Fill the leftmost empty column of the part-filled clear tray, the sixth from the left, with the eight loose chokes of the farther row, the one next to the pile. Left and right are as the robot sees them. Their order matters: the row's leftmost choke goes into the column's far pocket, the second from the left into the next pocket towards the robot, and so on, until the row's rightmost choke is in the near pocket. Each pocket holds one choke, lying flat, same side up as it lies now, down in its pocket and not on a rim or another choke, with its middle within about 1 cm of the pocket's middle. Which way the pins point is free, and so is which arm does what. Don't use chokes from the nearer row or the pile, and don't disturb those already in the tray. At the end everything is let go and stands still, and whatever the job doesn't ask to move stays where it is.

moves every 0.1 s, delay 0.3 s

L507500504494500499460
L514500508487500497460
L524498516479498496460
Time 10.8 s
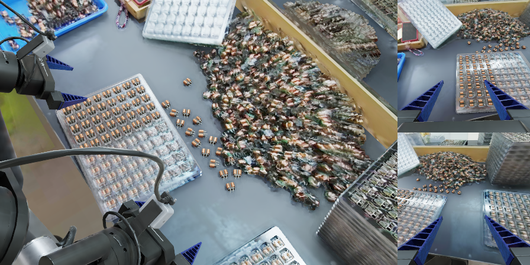C558 R497703320559558557568502427104e410639238 L433706409572560536545500411104e329640353

L530501520471495496460
L539500525467491498469
L542503527463487501485
L546503527465483503500
L544507526466481507500
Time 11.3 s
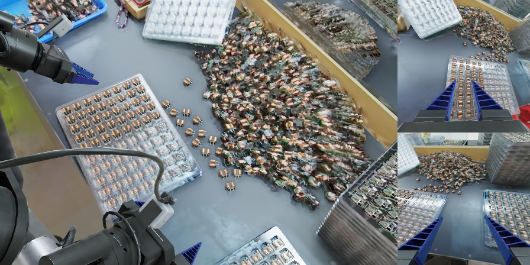C558 R497703320559558557568502427104e410639238 L442706412574565517548467419041e332648374

L546509521467478509500
L546512521470476513500
L546515516474473516500
L545517513477470519500
L543520507482470520500
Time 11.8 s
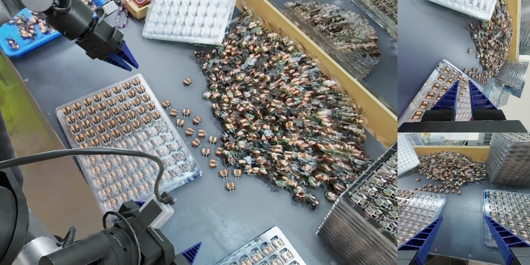C558 R497703320559558557568502427104e410639238 L467711425564576492575436483026e366660400

L541522507486469521500
L534521502491472519500
L527519500495475517500
L519515498498482512500
L513511498500488509500
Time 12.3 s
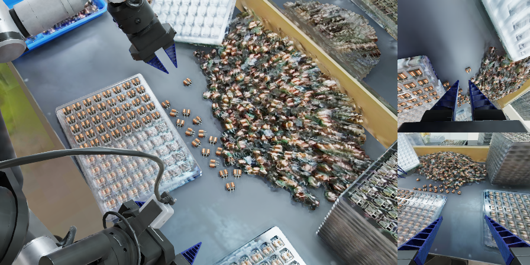C558 R497703320559558557568502427104e410639238 L489721432538592494582470549026e403656406

L506508499500492506500e518485503
L505504498500496503500e509489504
L499503503501498502500
hold
hold
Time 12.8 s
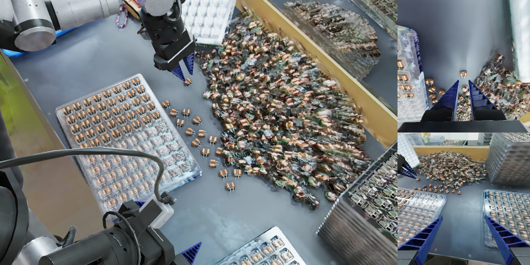C558 R497703320559558557568502427104e410639238 L497727431523597499569485571026e421647405

hold
L499505501501502501500
L499510501502504501500
L499511500502503501500
L500510499
L501507499
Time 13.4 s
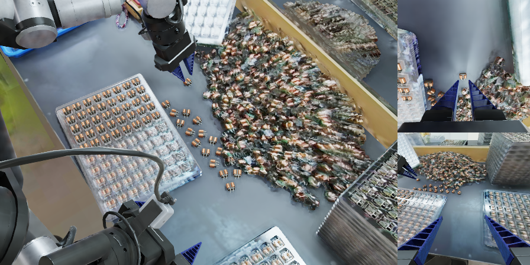C558 R497703320559558557568502427104e410639238 L497728432521598500570485570026e422646406

L500505498
L500503498499500500484
L500501499500500500484
L501500499500500499492
L501500499500501500492
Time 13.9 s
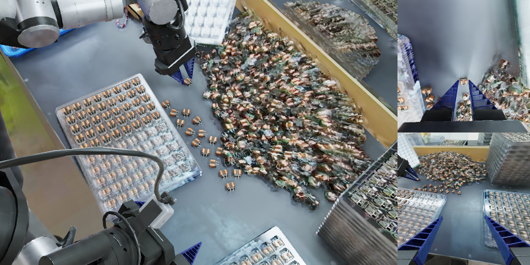C558 R497703320559558557568502427104e410639238 L496732432520598501571484569026e424645405

L500500499500500500492
hold
Le499498503
Le500497504
L500500502
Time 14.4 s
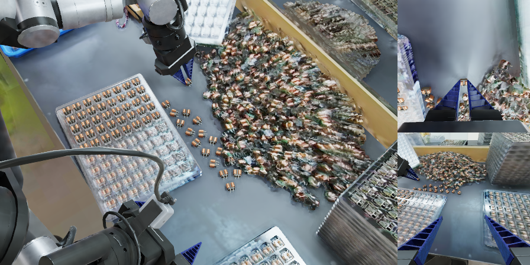C558 R497703320559558557568502427104e410639238 L496732432521598501571484569019e424645405

hold
hold
hold
hold
hold
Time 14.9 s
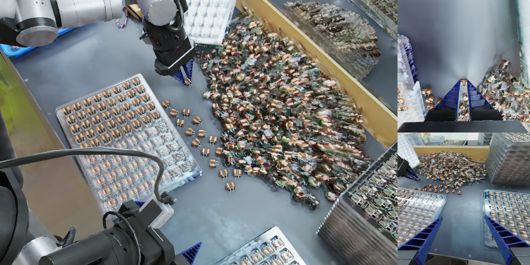C558 R497703320559558557568502427104e410639238 L496732432521598501571484569019e423645406

hold
hold
hold
L500488501
L500476501
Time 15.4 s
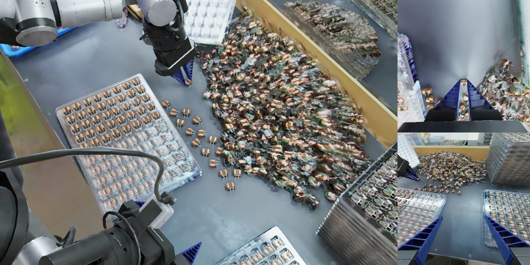C558 R497703320559558557568502427104e410639238 L497733431521598501571484569019e423645406

L498471491500503500490
L493473481499504501490
L488484467499506501490
L484493458499508501490
L479499449498509502490e477518494
L479499446498509502490e479515495
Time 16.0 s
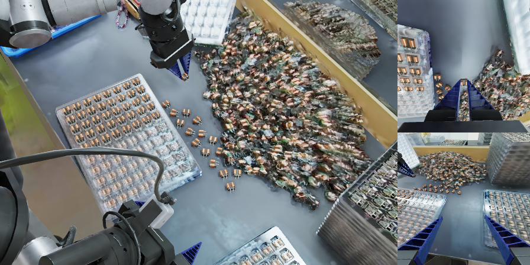C558 R497703320559558557568502427104e410639238 L494721426519598499573486567019e418648407

L480501454499509502490
L484500460499508501490
L489501470499505501490
L492502478499504501490e494500504
L495504487e496497509
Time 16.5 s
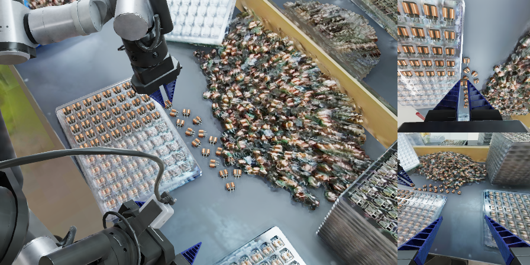C558 R497703320559558557568502427104e410639238 L484720402515599494583491556019e408656404

L497505495
L499505496
L499506498
L500505499e499497506
L500505499e500496508
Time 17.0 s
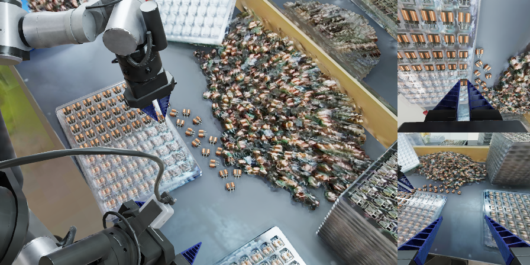C558 R497703320559558557568502427104e410639238 L481722394514599493585492552019e405657404

L500504502
L499504500
L499503500
L499503499
L499502499
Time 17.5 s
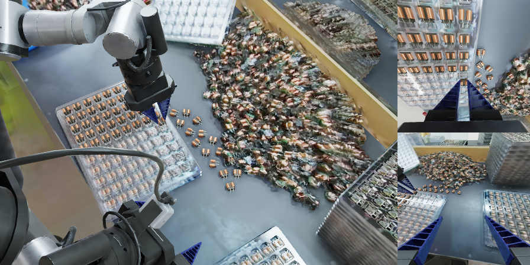C558 R497703320559558557568502427104e410639238 L481724394514599493585492552019e405656406

hold
hold
hold
L500501500500501500514
L500500499500501500508
hold
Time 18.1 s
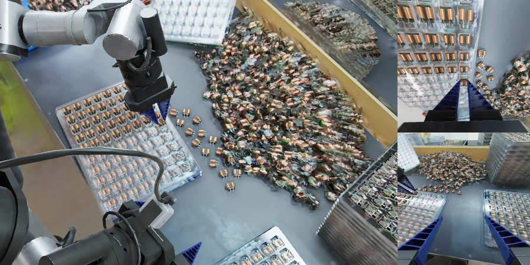C558 R497703320559558557568502427104e410639238 L481725394514599493585492552019e405656406

hold
hold
hold
hold
L500494500
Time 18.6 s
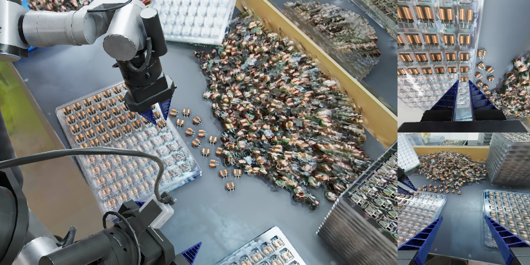C558 R497703320559558557568502427104e410639238 L481725394514599493586492551026e405656406

L500487500
L507488506502506500500
L513492512504513500500
L519498518507522502500
L525503523509528504500
L526509521509527504500
L522513519508524504500
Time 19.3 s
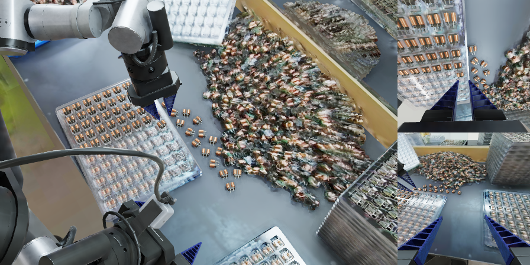C558 R497703320559558557568502427104e410639238 L484721396512599494593491536026e411653407

L515512515505517504500
L511509512504512503500
L506507509502507502500
L503505505501503501500
L501503504
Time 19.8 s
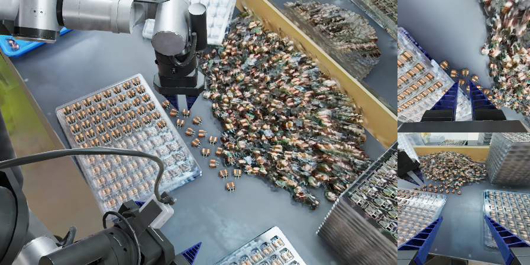C558 R497703320559558557568502427104e410639238 L495726404505600503600495492026e428642404

Le503495501
hold
L499500505
L499500503
L500500503
